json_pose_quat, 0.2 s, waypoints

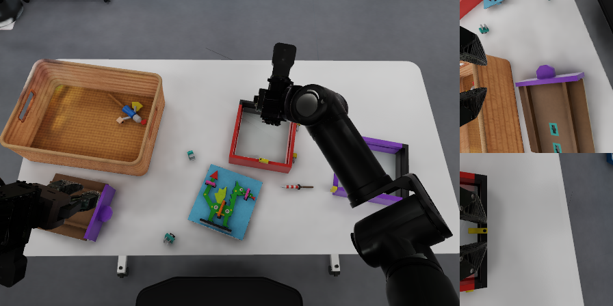R 636 -125 66, 49 -7 -87, -17 -99 -1, 25. L 347 297 161, 47 -16 -87, 34 94 0, 31. Camera 146 -6 872, 39 -1 -92, 2 -100 2
{"right": {"position": [0.636, -0.125, 0.066], "rotation": [0.017, 0.963, -0.083, 0.258], "gripper": 0.025}, "left": {"position": [0.347, 0.297, 0.161], "rotation": [0.253, 0.165, 0.952, -0.042], "gripper": 0.031}}

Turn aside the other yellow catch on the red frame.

{"right": {"position": [0.637, -0.122, 0.066], "rotation": [0.020, 0.963, -0.082, 0.257], "gripper": 0.000}}
